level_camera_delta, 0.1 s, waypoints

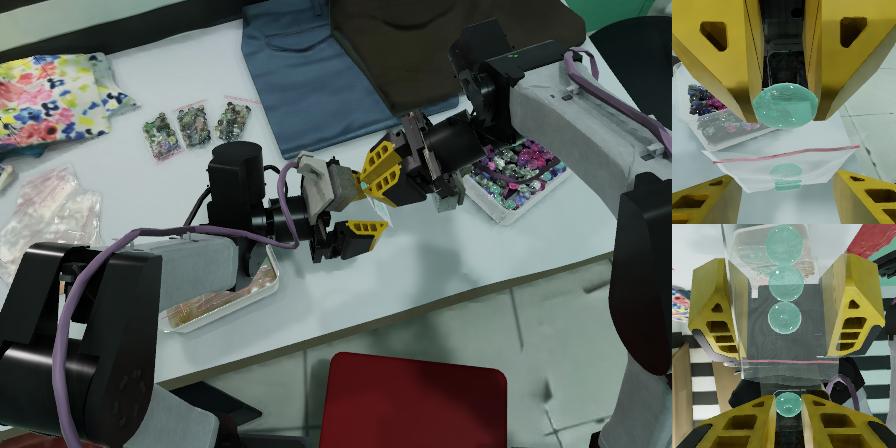R -26 558 317, -90 40 -20, 21 -2 -98, 13. L -28 623 316, 95 25 20, 21 -2 -98, 48. Camera 745, -11 90 43, 99 12 0

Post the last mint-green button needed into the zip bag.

R501508500500502500497 L500500500499500500496
